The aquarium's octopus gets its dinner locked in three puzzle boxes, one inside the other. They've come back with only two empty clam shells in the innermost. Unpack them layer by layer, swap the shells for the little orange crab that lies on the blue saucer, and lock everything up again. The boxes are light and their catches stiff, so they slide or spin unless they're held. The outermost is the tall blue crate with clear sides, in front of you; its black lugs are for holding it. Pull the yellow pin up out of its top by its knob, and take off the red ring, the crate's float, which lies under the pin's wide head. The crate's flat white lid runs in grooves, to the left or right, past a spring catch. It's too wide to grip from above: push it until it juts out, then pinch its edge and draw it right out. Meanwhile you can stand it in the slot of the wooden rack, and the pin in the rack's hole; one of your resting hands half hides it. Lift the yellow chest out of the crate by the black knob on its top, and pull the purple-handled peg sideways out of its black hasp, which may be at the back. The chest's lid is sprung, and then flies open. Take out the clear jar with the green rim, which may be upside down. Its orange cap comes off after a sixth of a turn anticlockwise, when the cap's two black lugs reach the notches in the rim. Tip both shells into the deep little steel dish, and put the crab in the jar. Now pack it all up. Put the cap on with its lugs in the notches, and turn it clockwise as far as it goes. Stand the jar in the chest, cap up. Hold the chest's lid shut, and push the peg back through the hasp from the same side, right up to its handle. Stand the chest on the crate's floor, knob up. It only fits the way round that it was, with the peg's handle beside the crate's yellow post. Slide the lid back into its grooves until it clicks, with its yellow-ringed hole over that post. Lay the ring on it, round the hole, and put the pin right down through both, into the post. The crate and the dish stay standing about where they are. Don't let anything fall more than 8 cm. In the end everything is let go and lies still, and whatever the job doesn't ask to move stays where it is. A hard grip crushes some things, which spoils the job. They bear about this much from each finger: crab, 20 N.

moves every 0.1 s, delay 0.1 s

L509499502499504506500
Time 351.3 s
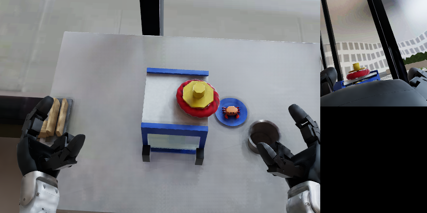C562 R550652321443452567562529573104e543660242 L455649322560455566440529574102e464662246

L517497504499507512500
L527495505498511517491
L531494506498513519491
L533494506498514520489
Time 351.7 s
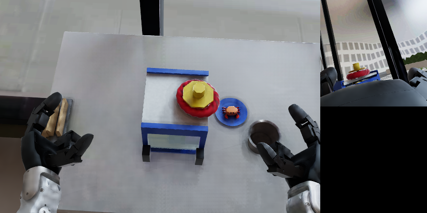C562 R550652321443452567562529573104e543660242 L461648324571465561443522579099e461662247

L533495506498514520492
L532495506498513520491
L532495506497513521493
L531496506497513521491
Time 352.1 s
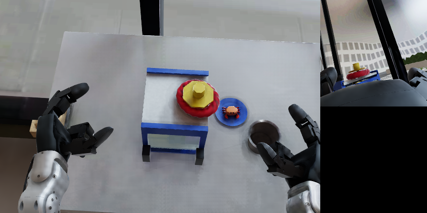C562 R550652321443452567562529573104e543660242 L472646326586485548453511587088e457660252

L530497506497512521493
L530498506497512520491
L529497506497512521493
L529498506497512521491
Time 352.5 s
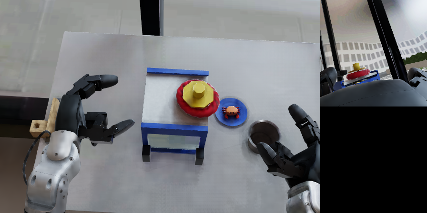C562 R550652321443452567562529573104e543660242 L483644328594509533467503594078e453656261

L528499506497511521493
L527500506496511521491
L526499507496511521493
L525500508496511521491
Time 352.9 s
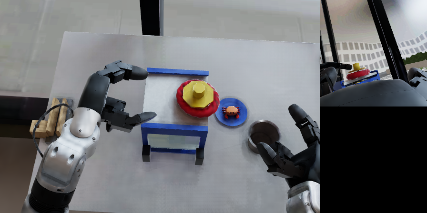C562 R550652321443452567562529573104e543660242 L496642330592536515485499599066e453648273

L523500507497509520493
L514501506498506514500
L510501506498504511493
L509498506499504510494
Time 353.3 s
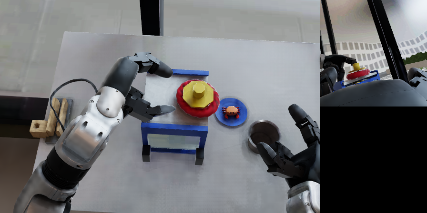C562 R550652321443452567562529573104e543660242 L503642331585553502497501600059e455640282

L509495507500503510500
L508496506500503508500
L505496506500501506500
L504495506500501505500
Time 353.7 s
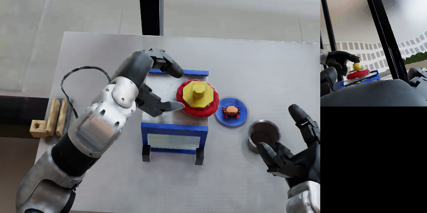C562 R550652321443452567562529573104e543660242 L507642332579561497502502600055e457636285

L504494506501501505500
L504494506501502505500
L505494506501502505500
L503493506502500503500
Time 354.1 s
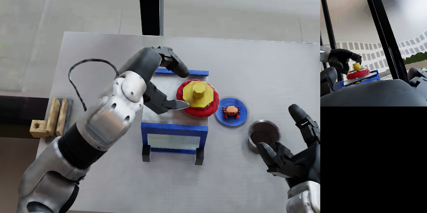C562 R550652321443452567562529573104e543660242 L509642333574567492507504600055e458633287

L500493505
L498493505
L497493505
L498492505
L498492505
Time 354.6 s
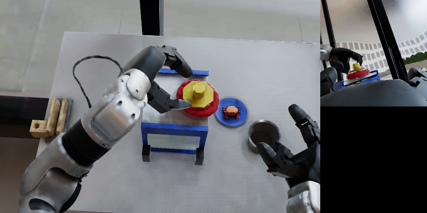C562 R550652321443452567562529573104e543660242 L510642333573568492507504600055e459632288

L498493504
L498496503
L499497502
L499498501
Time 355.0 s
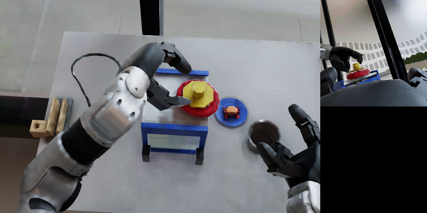C562 R550652321443452567562529573104e543660242 L509641334573568494506503600055e459631288

hold
hold
hold
L507505500
L514509500500499499500
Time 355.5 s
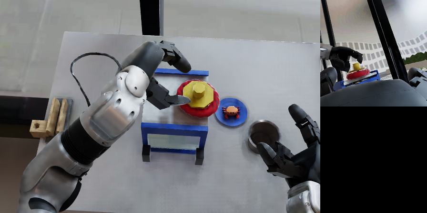C562 R550652321443452567562529573104e543660242 L510640334574567495505502600055e460631288

L516514500
L515517500
L509512500500499501460
L504508500499500501460
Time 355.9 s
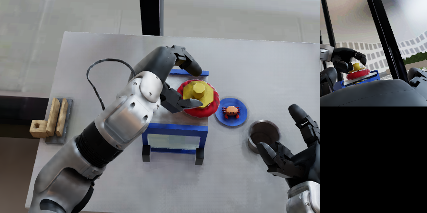C562 R550652321443452567562529573104e543660242 L515644334575566496504502600049e464633288

L500505499499500501460
L501504498499501501475
L502503498500501501485
L502503498500501501485
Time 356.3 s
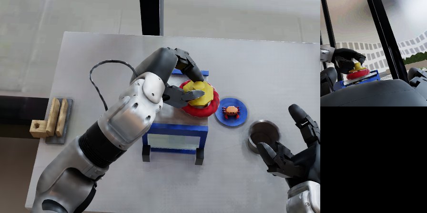C562 R550652321443452567562529573104e543660242 L515644334574567496503502600020e464633288

L501503498499501501486
L501491498
L501480498
L500470499
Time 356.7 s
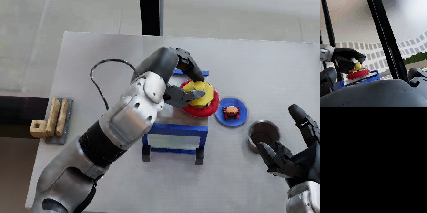C562 R550652321443452567562529573104e543660242 L515643334573568496504502600020e465632288

L500465499
L498469500
L496474500
L485483500499497498490
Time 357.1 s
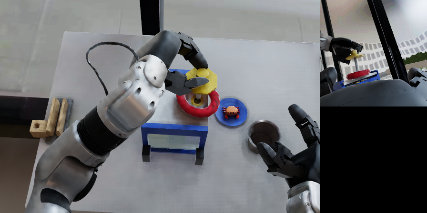C562 R550652321443452567562529573104e543660242 L515633334573568495505502600019e465626290

L476490501499495498490
L467495501500493498490
L464499500500493498490
L461500499500493498490
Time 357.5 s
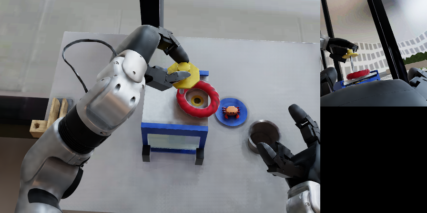C562 R550652321443452567562529573104e543660242 L506631335573568500498503600019e459625290

L462503500501493498490
L463506500501494498490
L464508500501494498490
L477502500501496498490
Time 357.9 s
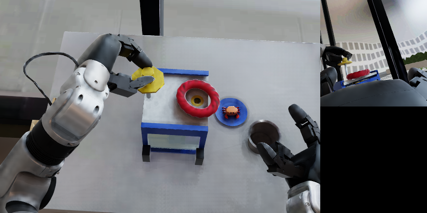C562 R550652321443452567562529573104e543660242 L491634334573568506488504599019e450629286

L477503501501496498490
L471506501501495498490e478502486
L463510502501493499490e474503482
L478504501502496498490
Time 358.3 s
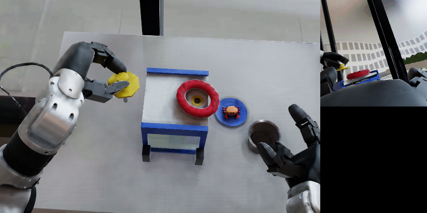C562 R550652321443452567562529573104e543660242 L481638334572569511481504598019e443631281

L478504501502496498490
L470506502502494498490
L461509502502493498490
L475504503502495498490
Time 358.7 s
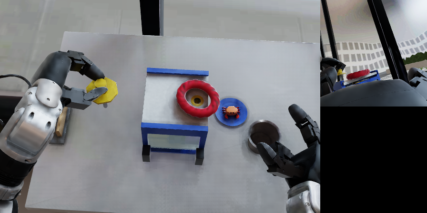C562 R550652321443452567562529573104e543660242 L471643334571569515475504597019e437632276

L474503504503495498490
L468506504502493499490
L460511503502492499490
L472504503503494499490
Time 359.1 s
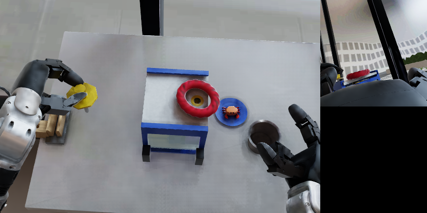C562 R550652321443452567562529573104e543660242 L460648334571568520468505595019e433634270

L472505503503494499490
L468509504503493500490
L460514503502492500490
L471507503502495500490
